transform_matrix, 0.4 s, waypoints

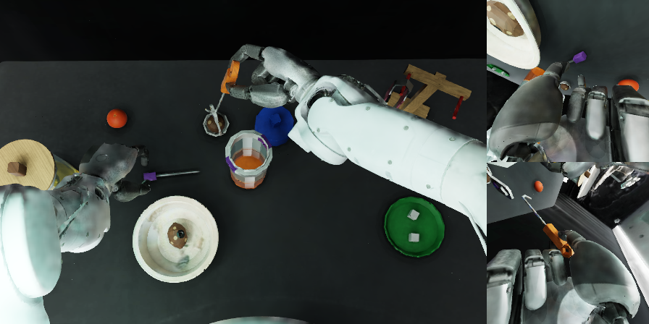R 561 31 255, 4 84 -53, -94 22 27, 12, tips -47 -82 195, -47 -105 196, -26 -72 102, -8 -80 92, 10 -87 83. L 450 216 54, 4 -25 -97, 99 15 0, 31, tips -45 77 193, -44 116 193, -23 77 100, -6 82 91, 13 89 80. Camera 243 18 951, 24 -1 -97, -3 -100 0
right matrix: -0.340 -0.940 0.042 0.561 -0.490 0.215 0.845 0.031 -0.803 0.266 -0.534 0.255; gripper: 0.012; thumb: -0.047 -0.082 0.195; index: -0.047 -0.105 0.196; middle: -0.026 -0.072 0.102; ring: -0.008 -0.080 0.092; little: 0.010 -0.087 0.083
left matrix: -0.147 0.988 0.038 0.450 0.956 0.151 -0.250 0.216 -0.253 0.000 -0.967 0.054; gripper: 0.031; thumb: -0.045 0.077 0.193; index: -0.044 0.116 0.193; middle: -0.023 0.077 0.100; ring: -0.006 0.082 0.091; little: 0.013 0.089 0.080

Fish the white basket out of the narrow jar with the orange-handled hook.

right matrix: -0.636 -0.725 0.265 0.550 -0.306 0.552 0.776 -0.038 -0.708 0.413 -0.573 0.219; gripper: 0.000
left matrix: -0.147 0.988 0.037 0.450 0.956 0.151 -0.251 0.216 -0.254 -0.002 -0.967 0.054; gripper: 0.033; index: -0.044 0.115 0.193
